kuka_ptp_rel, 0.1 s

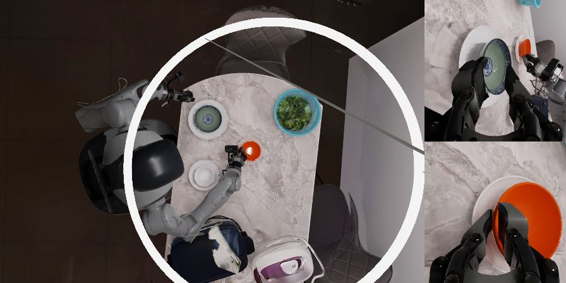R joints -68 -60 59 -90 -90 -35 21, 478 -94 52, 52 59 -62, 85 -34 40, 7. L joints 128 -81 -107 -125 11 -3 -37, 304 256 134, 82 -40 -41, 18 -50 85, 21. Camera 281 14 1975, 3 -1 -100, 95 -32 3

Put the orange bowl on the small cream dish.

R: GRIP(21.1)
L: GRIP(21.3)
